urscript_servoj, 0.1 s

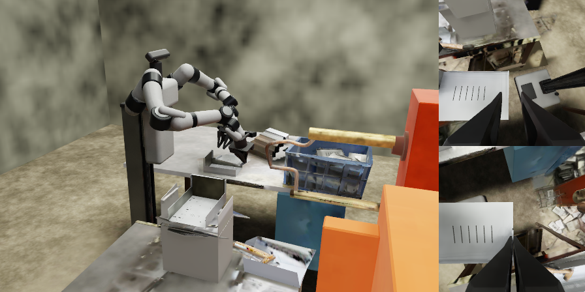R joints -50 43 -53 -112 16 60 -48, 461 -68 266, 10 32 -94, 96 -26 1, 2. L joints -37 59 -50 -134 18 28 -57, 327 -8 299, -18 -67 -72, -97 25 0, 29. Camera 928 -1647 938, -33 88 -34, 94 35 0
servoj([-0.8790, 0.7538, -0.9279, -1.9597, 0.2871, 1.0541, -0.8411]) # right
rq_move(249) # right
servoj([-0.6505, 1.0280, -0.8734, -2.3422, 0.3192, 0.4941, -0.9913]) # left
rq_move(174) # left

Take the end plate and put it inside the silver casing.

servoj([-0.8692, 0.7800, -0.9153, -1.9732, 0.3037, 1.0579, -0.8296]) # right
rq_move(255) # right
servoj([-0.6858, 1.1153, -0.8676, -2.3571, 0.3693, 0.4342, -0.9973]) # left
rq_move(171) # left
